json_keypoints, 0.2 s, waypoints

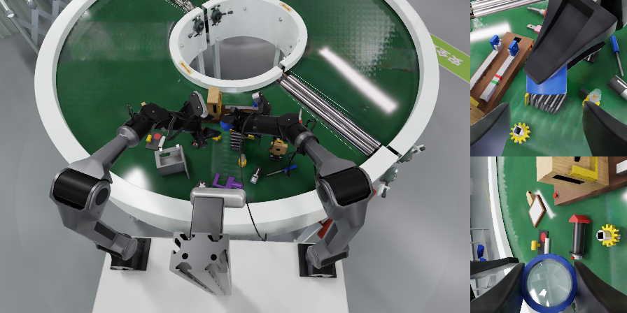R 385 -6 166, 39 78 -49, -1 -53 -85, 40. L 360 47 179, 34 -71 -61, -92 -40 -5, 60. Camera -145 -39 921, 47 1 -88, 4 -100 1
{"right": {"points": [338.0, -99.5, 225.1, 384.9, 9.7, 191.1, 384.5, -22.1, 140.7]}, "left": {"points": [319.5, 132.0, 252.5, 323.5, 30.7, 176.8, 396.9, 62.5, 180.5]}}

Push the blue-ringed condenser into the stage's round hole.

{"right": {"points": [338.1, -99.5, 225.2, 384.9, -0.8, 174.4, 384.7, -11.4, 157.5]}, "left": {"points": [318.4, 131.4, 252.4, 321.5, 30.3, 176.5, 394.7, 61.6, 179.7]}}
